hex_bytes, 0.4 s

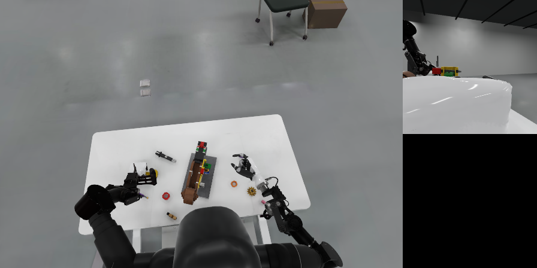R 125 964 411, -92 -27 26, 28 -1 96, 33, tips -58 131 185, -66 181 196, -55 135 143, -77 133 138, -98 136 136. L -331 1202 445, 10 99 0, 8 -1 100, 26, tips 25 135 191, 31 179 202, 30 137 150, 52 135 148, 72 138 148. Camera 1229, -2 87 50, 100 2 0

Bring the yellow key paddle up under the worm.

80080080080080080094F8008008008008008008008008008008008008008008008077FA8B4800800800B85800800800800800800800800800800800800800800800
